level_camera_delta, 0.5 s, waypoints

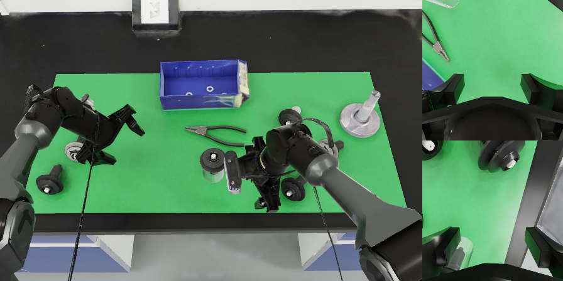R 93 769 325, -17 98 5, 13 8 -99, 81. L -211 747 416, 38 92 13, -72 38 -58, 81. Camera 849, -1 87 50, 100 1 0

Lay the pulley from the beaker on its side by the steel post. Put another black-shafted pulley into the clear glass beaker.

R459464529497521535501 L414501510514533531501
